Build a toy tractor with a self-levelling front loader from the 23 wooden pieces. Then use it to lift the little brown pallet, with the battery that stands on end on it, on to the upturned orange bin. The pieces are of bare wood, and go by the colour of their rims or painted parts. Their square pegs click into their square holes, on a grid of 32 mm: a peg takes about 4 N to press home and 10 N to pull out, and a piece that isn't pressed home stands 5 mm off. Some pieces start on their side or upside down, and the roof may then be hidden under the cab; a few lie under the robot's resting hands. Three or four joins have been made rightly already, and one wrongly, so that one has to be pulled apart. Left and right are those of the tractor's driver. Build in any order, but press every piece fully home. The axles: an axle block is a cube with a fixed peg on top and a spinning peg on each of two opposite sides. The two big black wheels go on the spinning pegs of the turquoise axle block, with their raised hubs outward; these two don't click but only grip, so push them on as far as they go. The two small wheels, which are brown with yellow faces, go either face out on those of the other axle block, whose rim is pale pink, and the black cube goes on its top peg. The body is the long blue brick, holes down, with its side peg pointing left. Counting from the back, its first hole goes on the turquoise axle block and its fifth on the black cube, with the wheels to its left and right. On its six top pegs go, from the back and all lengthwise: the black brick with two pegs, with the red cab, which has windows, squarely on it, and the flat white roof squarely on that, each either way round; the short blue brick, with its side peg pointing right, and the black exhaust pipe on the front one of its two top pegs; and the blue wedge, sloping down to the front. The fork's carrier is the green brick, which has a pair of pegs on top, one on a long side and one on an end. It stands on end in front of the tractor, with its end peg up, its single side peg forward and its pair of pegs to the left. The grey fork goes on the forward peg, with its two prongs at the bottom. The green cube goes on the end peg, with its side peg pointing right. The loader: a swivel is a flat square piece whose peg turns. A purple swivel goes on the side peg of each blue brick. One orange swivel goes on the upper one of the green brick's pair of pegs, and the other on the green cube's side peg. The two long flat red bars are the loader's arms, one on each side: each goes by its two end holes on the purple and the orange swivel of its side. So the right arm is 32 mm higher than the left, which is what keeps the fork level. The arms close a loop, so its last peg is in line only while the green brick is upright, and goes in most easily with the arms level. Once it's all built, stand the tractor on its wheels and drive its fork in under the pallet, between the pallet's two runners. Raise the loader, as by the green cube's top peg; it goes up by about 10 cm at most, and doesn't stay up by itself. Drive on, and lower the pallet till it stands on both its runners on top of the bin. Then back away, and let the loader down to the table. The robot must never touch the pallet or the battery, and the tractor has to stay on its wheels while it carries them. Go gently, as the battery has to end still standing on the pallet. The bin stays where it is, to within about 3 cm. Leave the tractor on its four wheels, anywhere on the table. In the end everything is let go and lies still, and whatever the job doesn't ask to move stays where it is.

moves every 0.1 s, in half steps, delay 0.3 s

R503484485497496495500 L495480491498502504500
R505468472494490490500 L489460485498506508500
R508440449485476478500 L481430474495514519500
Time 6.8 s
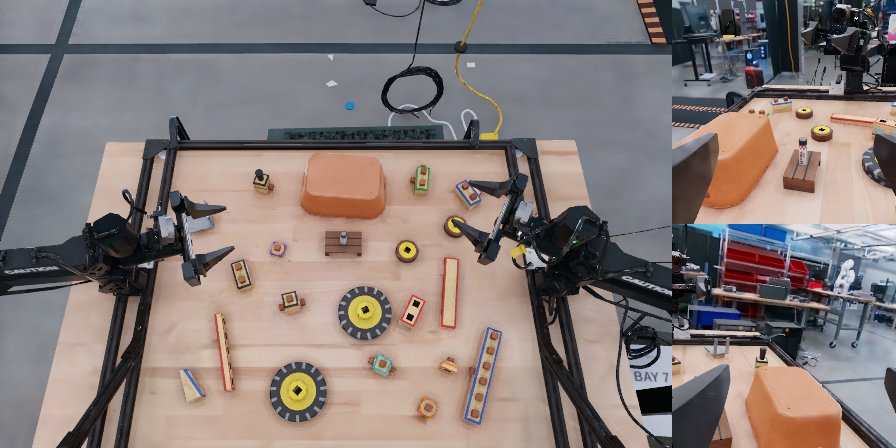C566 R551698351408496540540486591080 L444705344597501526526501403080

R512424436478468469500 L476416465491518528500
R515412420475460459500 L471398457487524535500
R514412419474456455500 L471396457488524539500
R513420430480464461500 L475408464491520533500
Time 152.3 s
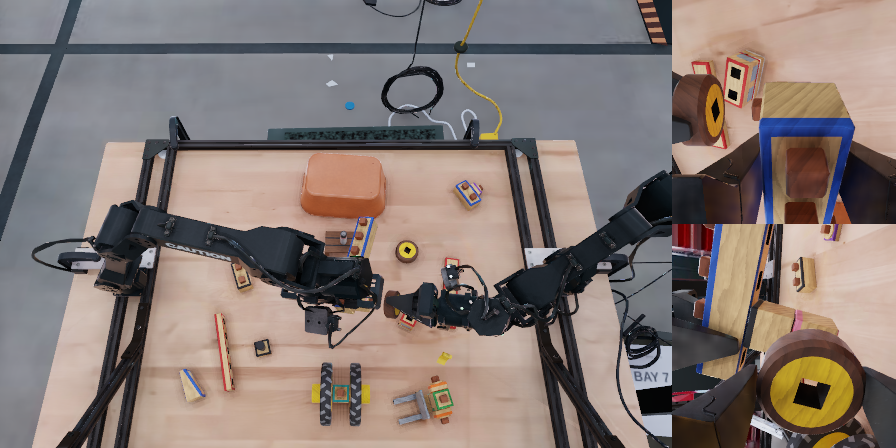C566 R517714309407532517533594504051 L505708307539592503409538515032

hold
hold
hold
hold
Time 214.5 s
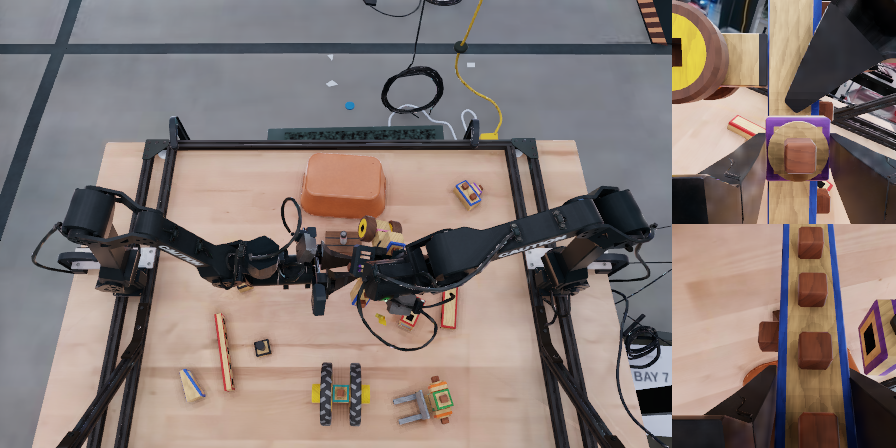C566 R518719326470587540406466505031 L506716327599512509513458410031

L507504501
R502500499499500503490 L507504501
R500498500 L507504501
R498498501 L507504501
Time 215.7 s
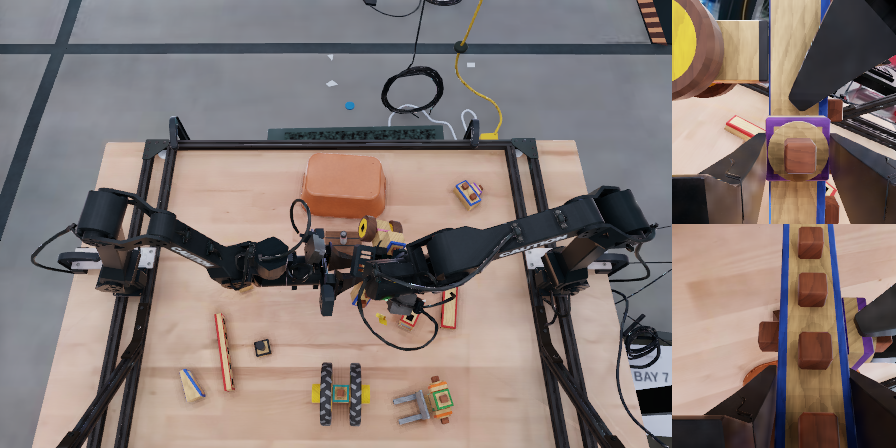C566 R518719326470587540406466504031 L510718327599512508512458410031

R494492501
R494494501
R496496500
R496496500
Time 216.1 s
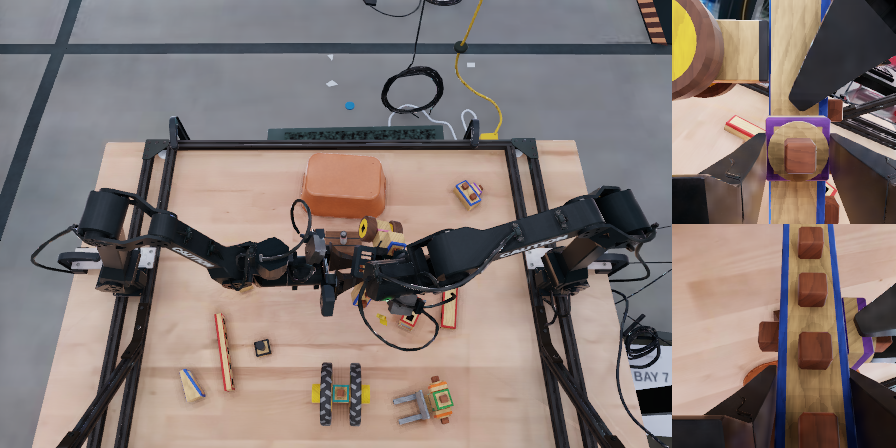C566 R519719326470587540406466504031 L510718327599512508512458410031

R495496498
R495494498
R495494498
R496494500
R496494500
R496496500
R498498501 L498500501
R500500500500500500490 L498496501
R503502501 L498496501
hold
R503502501499500498490 L498498501
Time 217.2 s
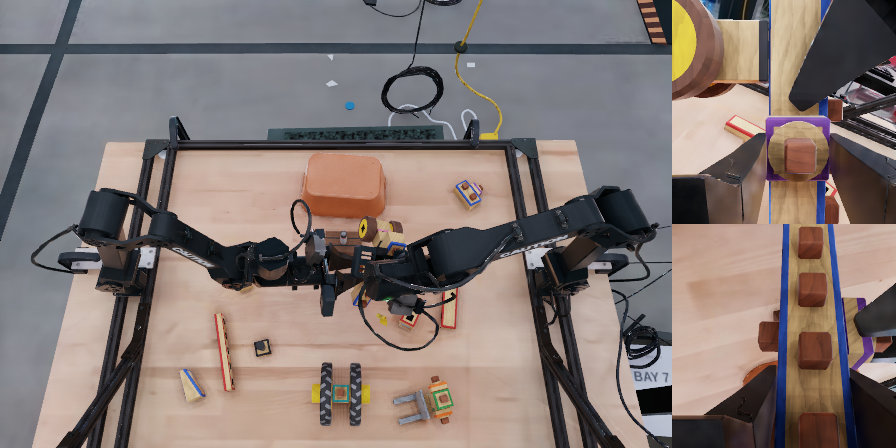C566 R519719326470587540406466504031 L510718327599512508512458410031

R504504500 L498498501
hold
hold
hold
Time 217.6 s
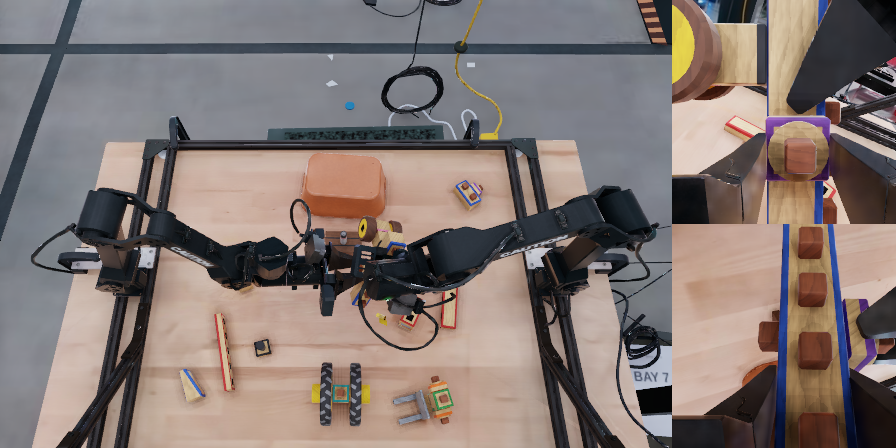C566 R519719326470587540406466504031 L510717327599512508512458410031

hold
L498498501
hold
hold
hold
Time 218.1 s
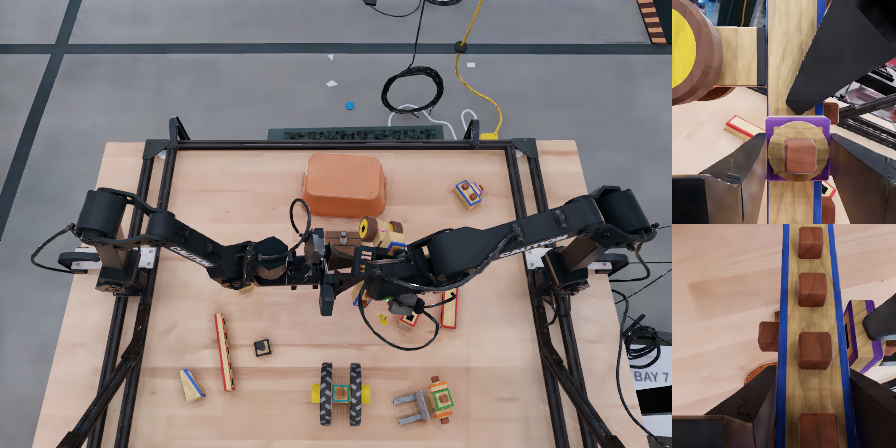C566 R519720326470587540406466504031 L510717327599512508512458410031

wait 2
R500498500 L484494500
R496496500 L468490500
R497496502 L477494499
L493498499
hold
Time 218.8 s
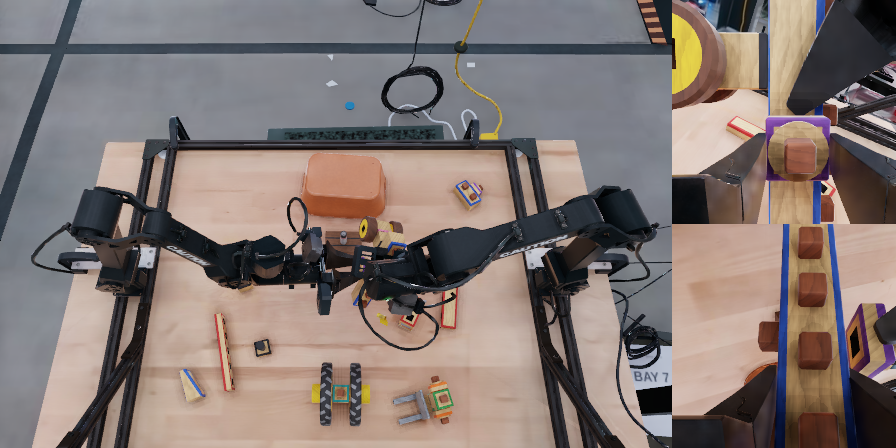C566 R519719326470587540406466504031 L507716327599512508512458410031

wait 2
R513498499492510502490 L489498488505504497490
R526494497482518505490 L478502473510510494490
R542490497468534509490 L465504455524520489490
R551488496458546510490 L459506443535526485490
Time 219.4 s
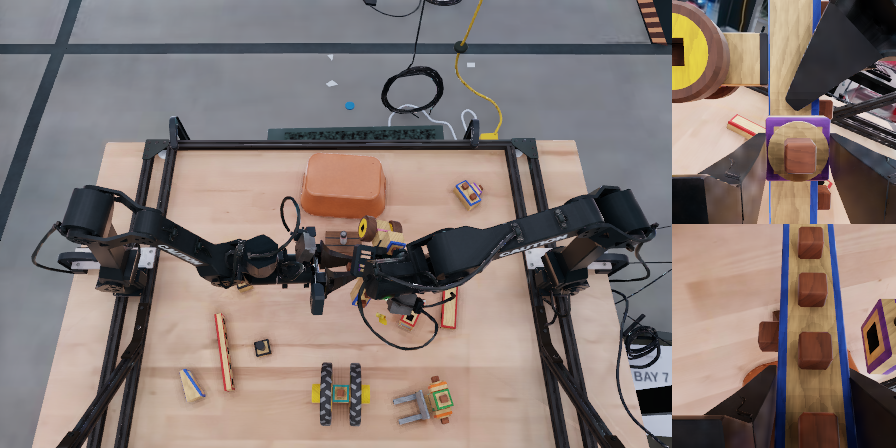C566 R519719326470587539406466505031 L505716326599512507512459410031

R552488491450554510490 L482510444531524485490
R552488491448560509490 L508514454523518487490
R550490490447562505490 L526512474510508494490
R546492488446562503490 L530510488
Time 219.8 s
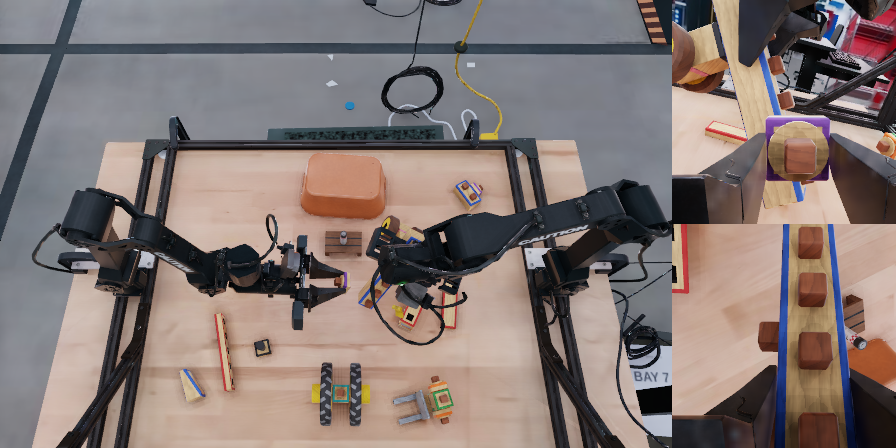C566 R526717324474593526414465537031 L500716318600503495496475403031

R542490485447564500490 L519504496
R541492484450564496490 L504506500
R537492479449564492490
R535494476448564490490
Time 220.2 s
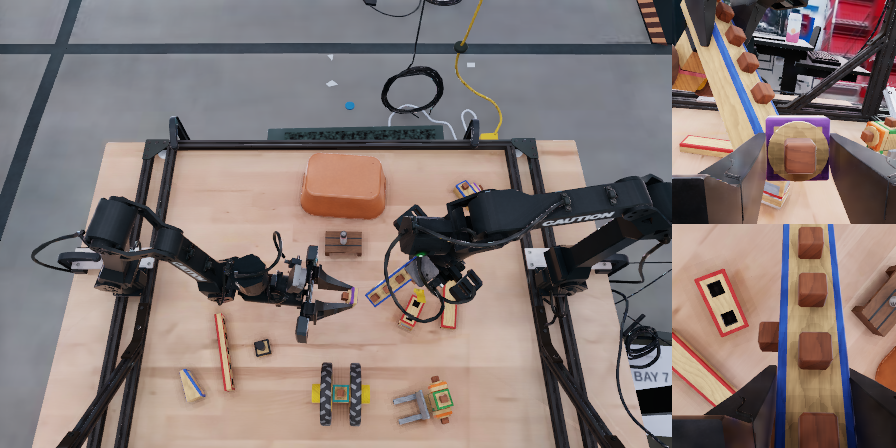C566 R535714321477597503441483579031 L504717313599500489489482402031

R523500468449564487490
R512506464450562485490
R495510464450562480490
R484514468449562478490
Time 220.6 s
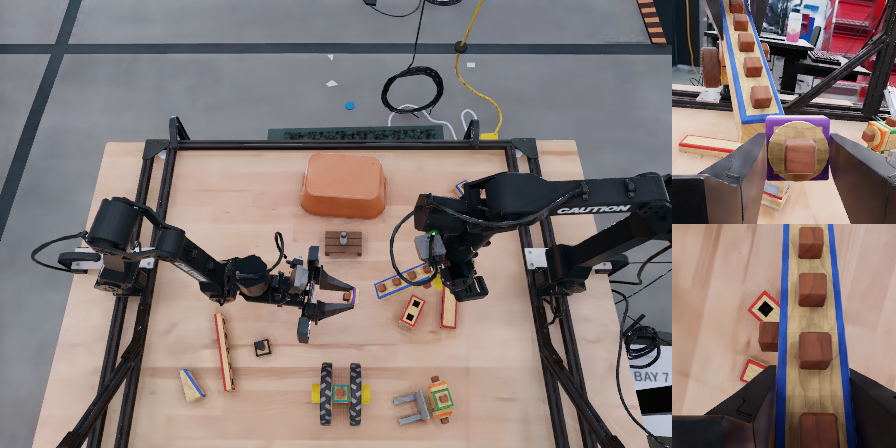C566 R540711316479596480482516597031 L504718313599500489489482402031

R475518473449560476490
R473520476450560473490
R468520479450558469490
R465520483450558469490
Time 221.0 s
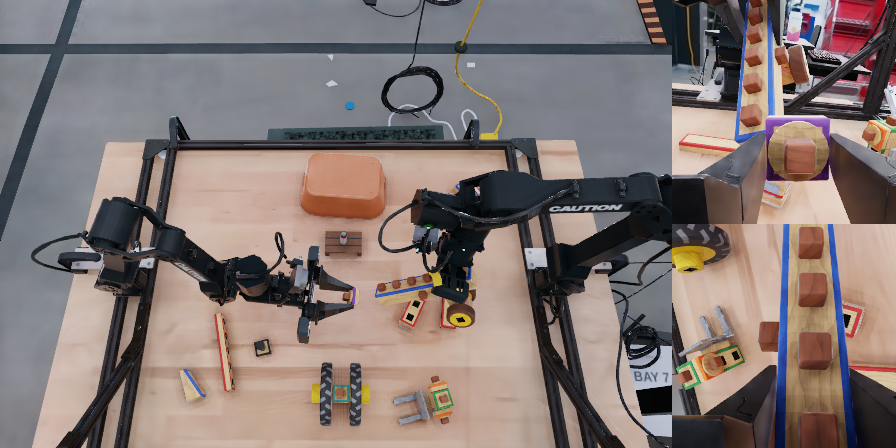C566 R538712310477588458528547584031 L504718313599500489489482402031

R460518486448556465490
R456516488449554462490
R450508494449548462490
R447504496450546460490
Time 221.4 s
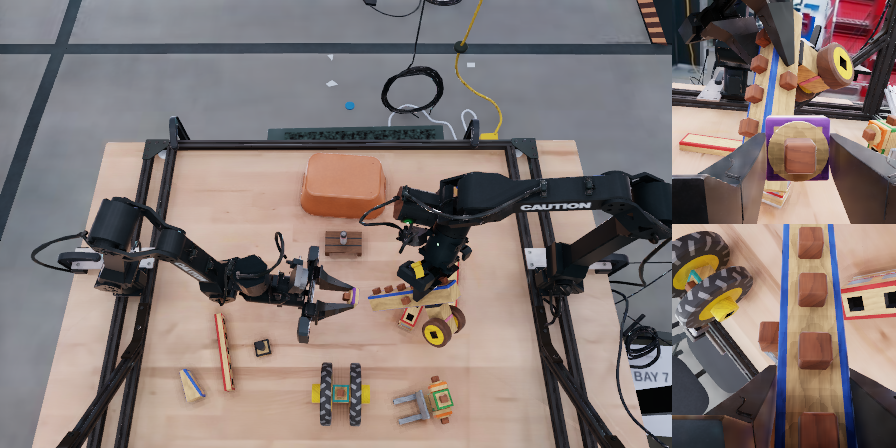C566 R531717307474576440567559546031 L504718313599500489489482402031

R448498497457538465490
R452492500463530471490
R460488502476518482490
R465488504487510489490
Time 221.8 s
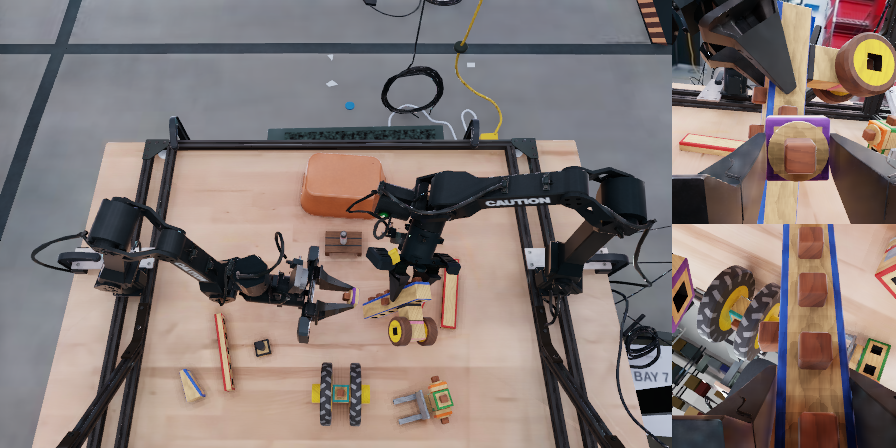C566 R521720307470561427589545500031 L504718313599500489489482402031

R480492502496504498490
R493496499
hold
hold
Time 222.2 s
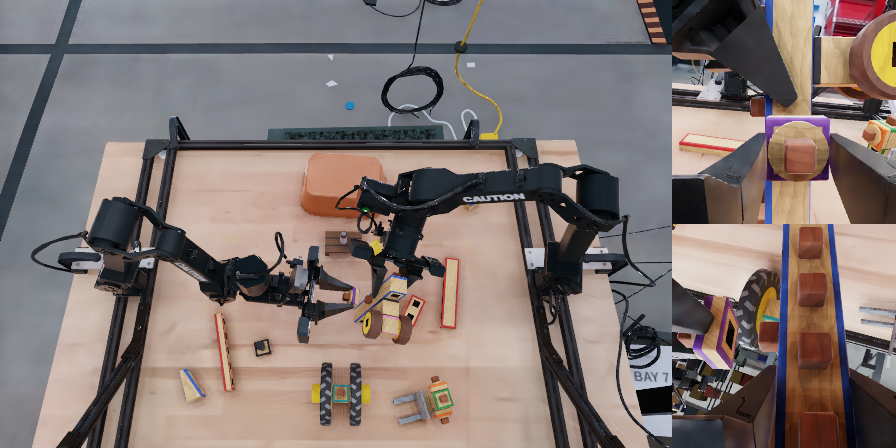C566 R513719308467554423593533483031 L504718313599500489489482402031

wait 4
L505500502
L511500503499502503490
L514500501
L514502501
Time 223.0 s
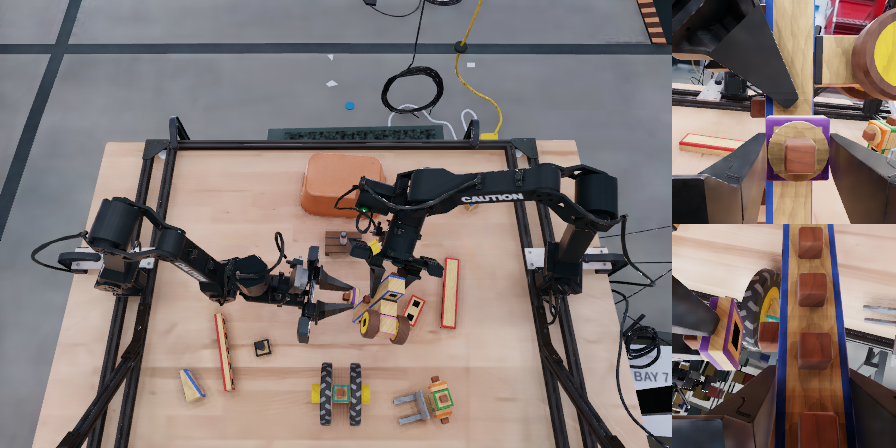C566 R513718308467554423593532483031 L504718313599500489489482402031

L511502499
L509502500
L509502500
L510502497
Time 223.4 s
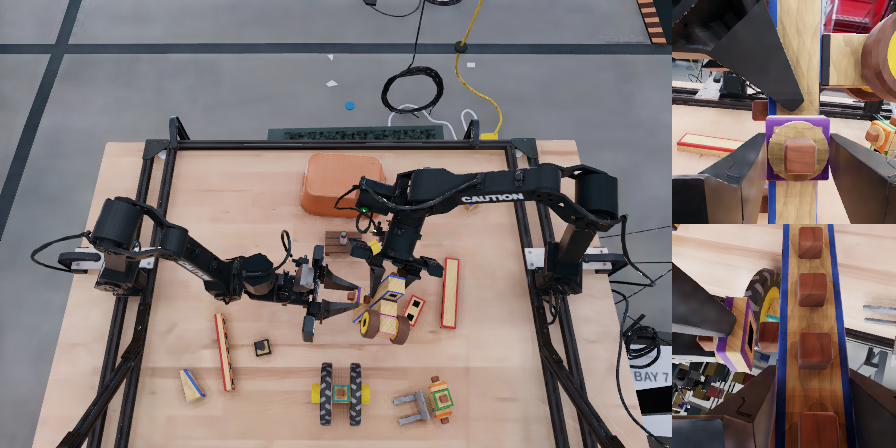C566 R513718308467554423593532483031 L507718313599501488489481402031

L509502500
R498498501 L509502500
R498496501 L509502500
R498498501 L506502499
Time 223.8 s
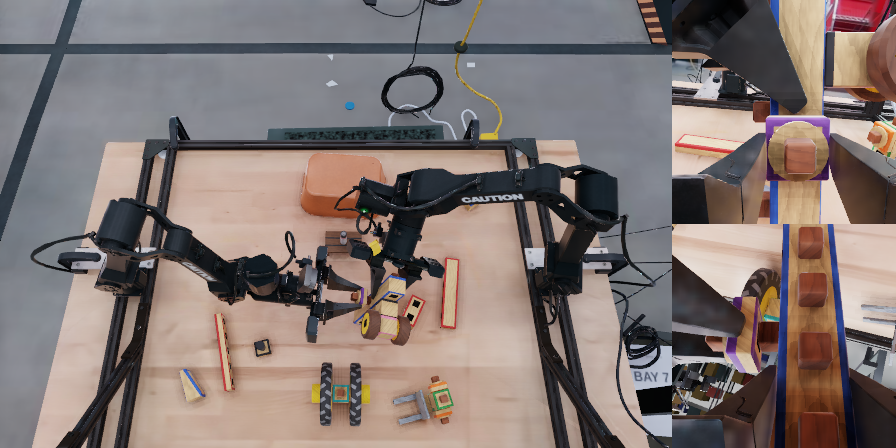C566 R513719307467554423593531483031 L508719313599501488488481402031

L506504499
L507504501
R498496501499500503490 L506502499
R497496502 L504500500
